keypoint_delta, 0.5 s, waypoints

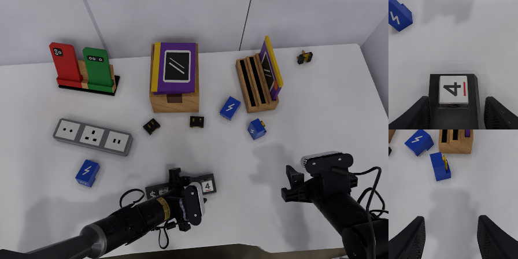R 229 633 163, -14 72 68, 98 1 19, 47. L 13 757 142, 63 65 43, 17 42 -89, 47. Camera 799, 0 93 37, 100 0 0

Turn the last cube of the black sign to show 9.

R500500500496500499504500501 L509505505503499499500494507
